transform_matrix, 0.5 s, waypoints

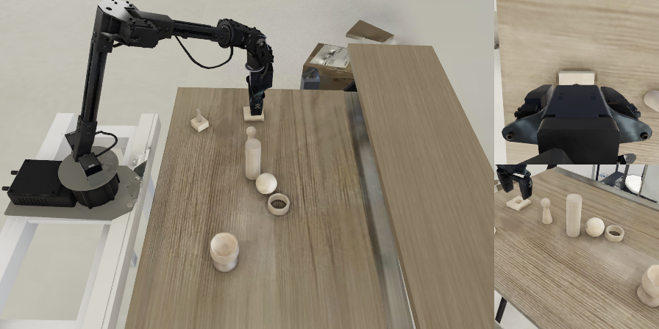R 303 231 42, 0 1 -100, 13 -99 -1, 52. Camera 319 -478 645, -3 65 -76, 100 4 0
matrix: 0.992 0.128 -0.003 0.303 0.128 -0.992 0.011 0.231 -0.001 -0.011 -1.000 0.042; gripper: 0.052

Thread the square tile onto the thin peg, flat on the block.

matrix: 0.991 0.135 0.005 0.301 0.135 -0.991 -0.007 0.231 0.004 0.008 -1.000 0.016
